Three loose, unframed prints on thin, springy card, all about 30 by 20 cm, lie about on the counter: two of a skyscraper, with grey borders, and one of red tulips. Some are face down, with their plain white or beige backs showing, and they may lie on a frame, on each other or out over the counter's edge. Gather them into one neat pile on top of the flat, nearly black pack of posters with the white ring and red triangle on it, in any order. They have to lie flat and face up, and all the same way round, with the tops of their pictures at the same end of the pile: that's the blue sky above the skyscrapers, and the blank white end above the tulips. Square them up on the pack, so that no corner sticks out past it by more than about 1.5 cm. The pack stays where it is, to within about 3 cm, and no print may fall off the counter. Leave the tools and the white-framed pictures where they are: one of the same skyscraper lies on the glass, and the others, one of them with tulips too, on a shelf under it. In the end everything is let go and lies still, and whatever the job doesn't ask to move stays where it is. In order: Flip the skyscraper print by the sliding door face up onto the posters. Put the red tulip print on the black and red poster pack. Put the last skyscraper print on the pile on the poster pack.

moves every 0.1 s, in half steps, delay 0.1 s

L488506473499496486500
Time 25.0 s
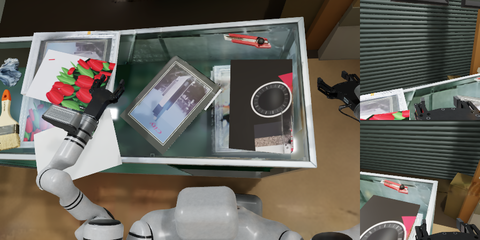C573 R579686325481559579597500523062e600681231 L421682334531527591594501467062e409699224

L477512447496490472500
L480516459495492478500
L483516457497492478495
L477514445496490470495
L478516459495492478500e517498447
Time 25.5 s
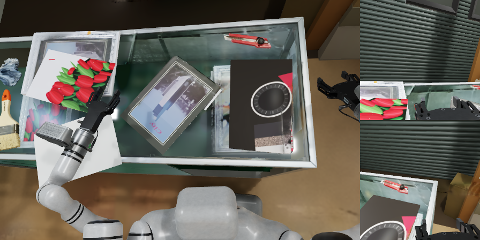C573 R579686325481559579597500523062e600681231 L417684325531523592595485472061e414701216

L480516459497492478500e517494445
L471516444496488470500
L474514458495490478500
L481516457495492478494
L477514445496490470494
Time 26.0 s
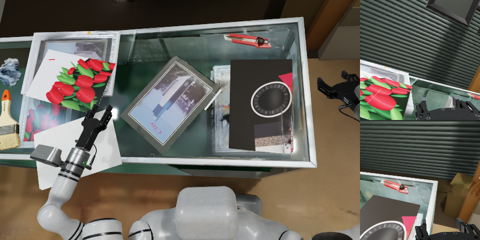C573 R579686325481559579597500523062e600681231 L411687313528520594591463481058e419700204

L476516459495490478500e519486455
L480514459497492478500e517482453
L473514444496490470500
L474514458495490478500
L479514457497492478494
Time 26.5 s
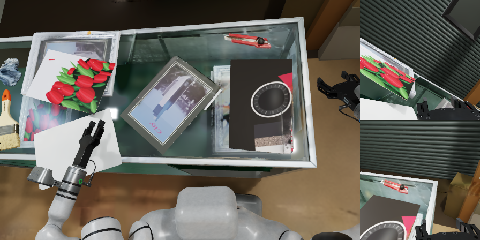C573 R579686325481559579597500523062e600681231 L406690301525516596581442489053e425697193

L477514445498490470494e520478459
L476514459495490478500e512478461
L475514454495490480500
L473514444496490472500
L478514459497492478500
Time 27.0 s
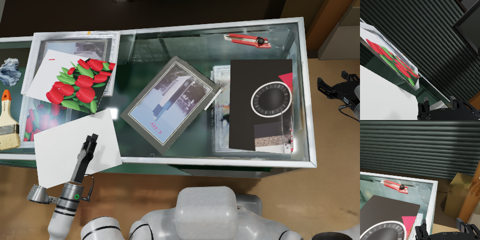C573 R579686325481559579597500523062e600681231 L402692291522513597569428494048e429694186

L480512459497492478494e508478470
L475512444496490470494e508470462
L473514454495490480500
L479514457497492480500
L477514445498492470500
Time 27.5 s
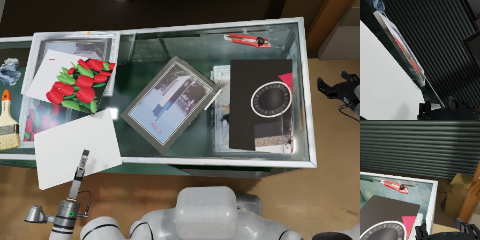C573 R579686325481559579597500523062e600681231 L396696278517512598550413502042e432689179

L479512457495492478500e500474474
L481510457495492480494e498472472
L475514444496490472494
L477512457495492480500
L482510463497494482500
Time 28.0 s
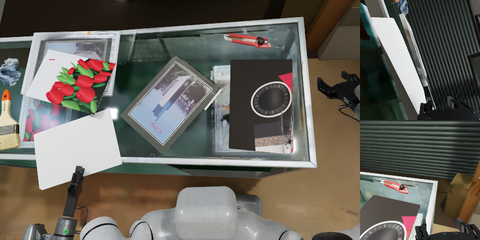C573 R579686325481559579597500523062e600681231 L390699266512511599529405507038e432684175

L482510459497494478500
L481514457497492478500
L489506475499496488500
L491504479499496490494e495482488
L491504479499496488494e493480486
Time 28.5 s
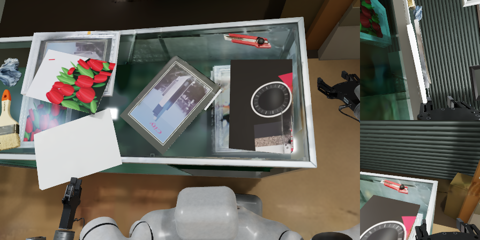C573 R579686325481559579597500523062e600681231 L387701258509511599514401510036e431682173

L485506475497494490500
L489504481498496492500
L493504484498498492500
L495504486498498492500
L495502486498498492500
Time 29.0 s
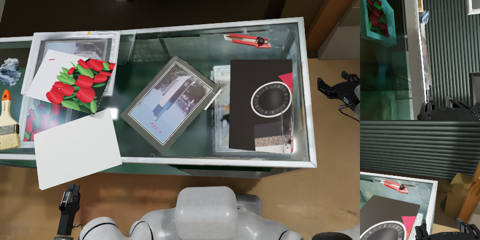C573 R579686325481559579597500523062e600681231 L384703253506512599505401511032e430679171

L495502486498498492500
L495502490
L498502496
hold
hold
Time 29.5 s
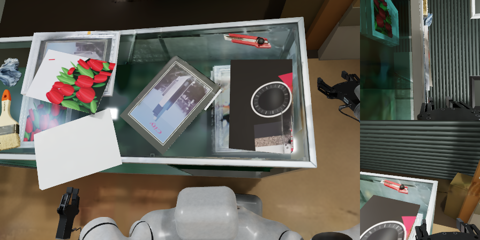C573 R579686325481559579597500523062e600681231 L383703251506512599501401512032e429678171

hold
L503518520506500498500
L506534536512502499500
L506530532510502497500
L504516532506500496494
L502510534504500500494
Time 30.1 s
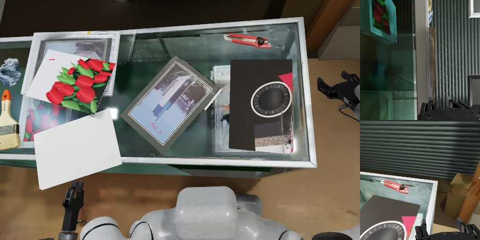C573 R579686325481559579597500523062e600681231 L384708256507507600501400507032e427682174

L504508532
L503504520
L503502516500500498492
L501502518500498498492
L501500518502500500495
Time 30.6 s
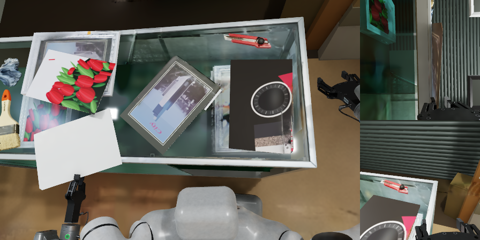C573 R579686325481559579597500523062e600681231 L385709262507506600500400506022e428685176

L501500516e498496496
L501502516e498492494
L499500514
L499498512
L500500506498498500481
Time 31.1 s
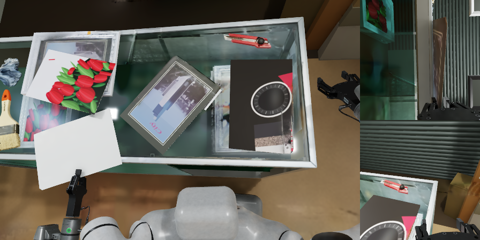C573 R579686325481559579597500523062e600681231 L385709266507505600500400505020e427685176

L500502502498498500481
L500502500500500500490
hold
hold
hold
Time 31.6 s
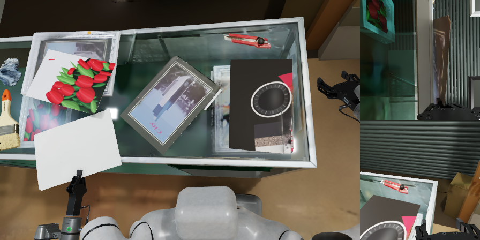C573 R579686325481559579597500523062e600681231 L385709267506505600500400505002e428685176

hold
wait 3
L498490472
L497478442
L495484454
L498466472
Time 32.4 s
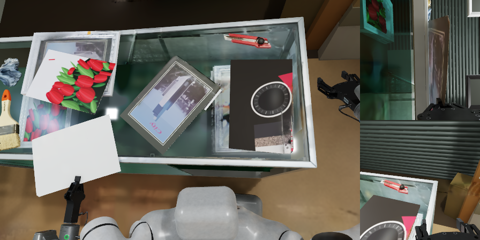C573 R579686325481559579597500523062e600681231 L385707261507505600500400505002e428682174

L499440478
L502418492500502502499
L511414513500506502499
L528428540502518506499
L539446556502528508499
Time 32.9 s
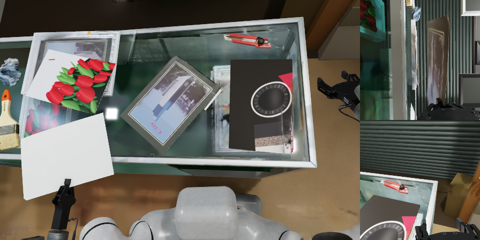C573 R579686325481559579597500523062e600681231 L386690260510504599501400504002e428676170

L542462565502530508499
L540468561502528508499
L535476550502524504499
L535476550502526504499
L537474554502526506499
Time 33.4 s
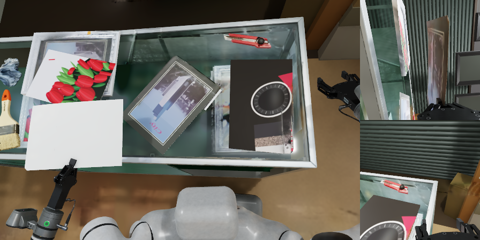C573 R579686325481559579597500523062e600681231 L396682274533504594507400502002e416675172

L535476550502524506499
L537476550502524506499
L539476554502526506499
L535476548502524506499
L533476548502524504499
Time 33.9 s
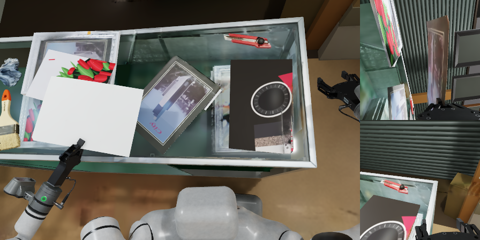C573 R579686325481559579597500523062e600681231 L405675287552505585512401498002e401674181

L535474554502526504499
L533476550502524506499
L533476550502524506499
L537474554502526506499
L535474548502524506499
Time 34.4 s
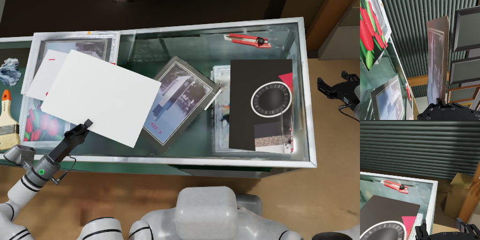C573 R579686325481559579597500523062e600681231 L413670299569506572515401494002e388672197

L535474548504524506499
L535476550502526506499
L531474548502524504499
L518482527502514502499
L517488523502510502499
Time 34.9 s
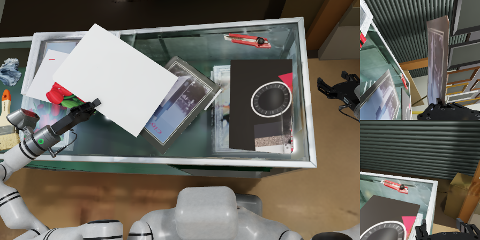C573 R579686325481559579597500523062e600681231 L421664311582508557517402490002e379667218

L517490523502512504499
L517486523502512504499
L513488519502508502499
L509492515500506502499
L509494513500506502499
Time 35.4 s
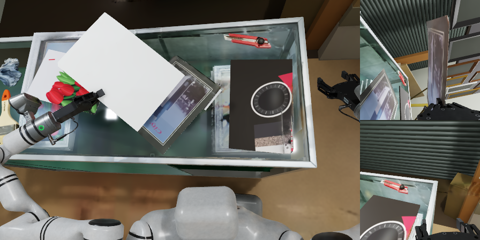C573 R579686325481559579597500523062e600681231 L425662316586510550518403487002e378664228

L509494513500506500499
L507494512500506500499
L507494510500506502499
L506494508
L504498504
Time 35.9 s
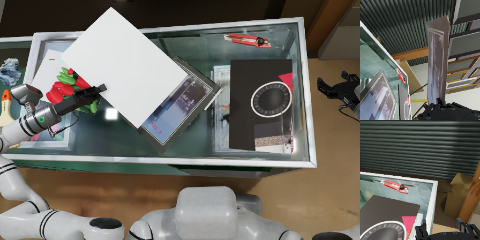C573 R579686325481559579597500523062e600681231 L426660318588510546518403487002e378662234

hold
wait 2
L500502500541506520499
L500502500584510543499
L502498500593512546499
L502502498591512546499
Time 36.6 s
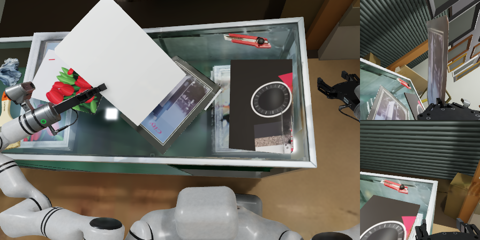C573 R579686325481559579597500523062e600681231 L426660319588511546533416456002e379663236

L502500500593512548499
L502500500593512548499
L502500500591512546499
L502502500591512546499
L502500500591512546499
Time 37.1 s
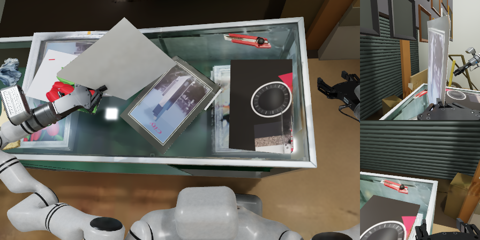C573 R579686325481559579597500523062e600681231 L426660319588511546545512411002e381666240

L502500498593512548499
L502500498593512548499
L504502498593512548499e513516517
L504500500593512546499e513516517
L506500500593512546499
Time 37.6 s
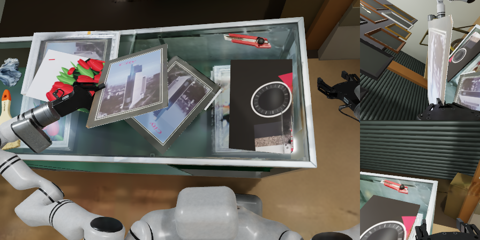C573 R579686325481559579597500523062e600681231 L426660319588511546510590459002e384669243

L532510500552508527499
L558522497512506509499
L566526498502506502499
L566526500502504502499
L568526500502504504499
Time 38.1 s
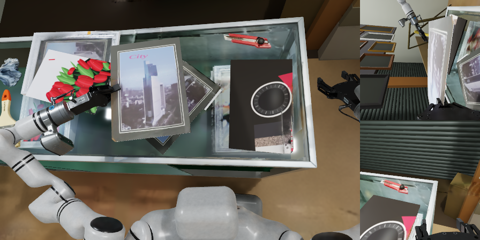C573 R579686325481559579597500523062e600681231 L437664319589512543491599490002e388676244

L566524498
L566522498502504502499
L568524500504506502499
L566522500502504502499
L566520500502504502499
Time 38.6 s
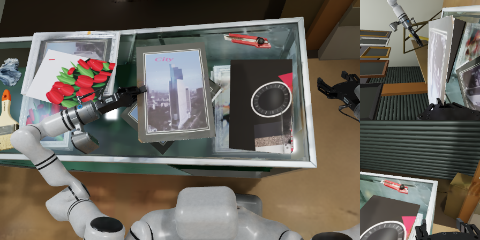C573 R579686325481559579597500523062e600681231 L452670319590515540487599492002e394684244

L570522498504506502499
L568522500502504502499
L568520500502504502499
L570520500504504502499
L568518498502506502499
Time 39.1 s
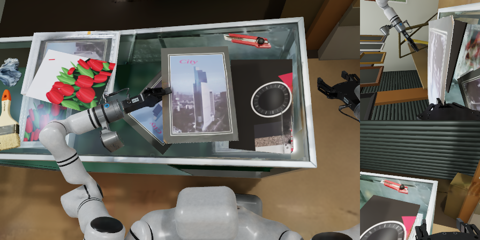C573 R579686325481559579597500523062e600681231 L469676319591517537483598494002e402690245

L568518498502506502499
L570520500504504502499e545522511
L568518498502504502499e546522509
L570516498502506500499
L570518498504506502499
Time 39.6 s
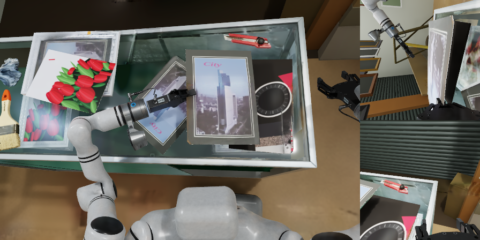C573 R579686325481559579597500523062e600681231 L485682319592520534479598497002e411695247

L568520498
L568516498502504502499
L570518500502504502499e522504507
L564514500502504500499e512500507
L536508500
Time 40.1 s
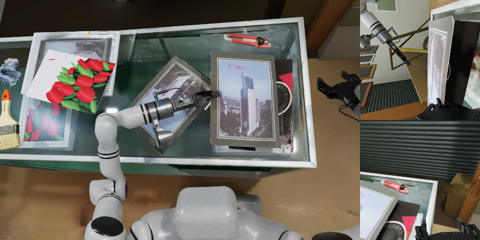C573 R579686325481559579597500523062e600681231 L504688318593523530476597500002e419697249

L528508502502502500499
L532510502
L534508500500502502499
L528506500e489492509
L522504499e482490507
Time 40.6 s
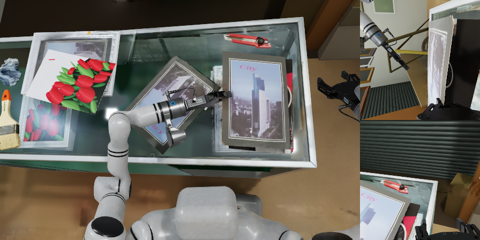C573 R579686325481559579597500523062e600681231 L513691318593524529475597502002e422697250

L510504505500500500499
L510504507
L514504501
L516504499502502500499
L514504499e488492507
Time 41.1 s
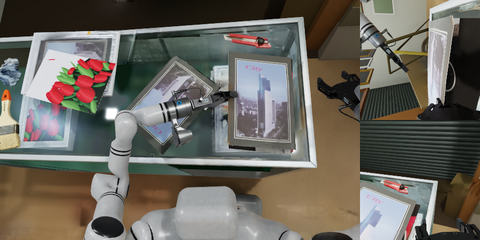C573 R579686325481559579597500523062e600681231 L516692318593524528474597502002e420696252

L508500500e484492507
L498498506
L498498504
hold
hold
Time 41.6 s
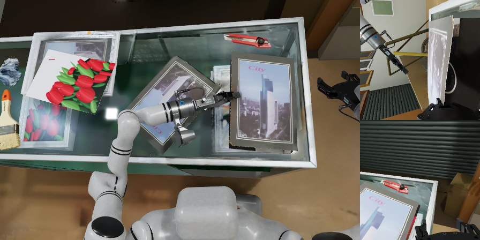C573 R579686325481559579597500523062e600681231 L518693318593524528474596503002e419696252

L500512502
L500524502
L500532500
L502530498e492502492
L500516498498500502514e484494501
L492504502498500504509
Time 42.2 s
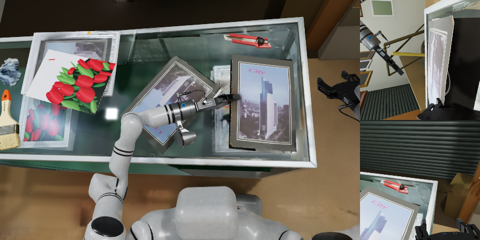C573 R579686325481559579597500523062e600681231 L518698318593524527474597504002e419697251

L492496502502500506513
L494494498502500506508
L494506498503500516508
L494518498502502526505
L494520498504502530506
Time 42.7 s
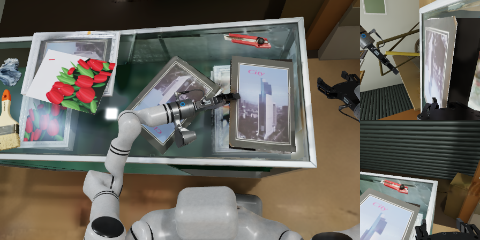C573 R579686325481559579597500523062e600681231 L516699318590533528465594502018e416693254

L492520500506502532500
L492520500506502532505
L492520500504502532500
L472508500503502518500
L454496503504502506500
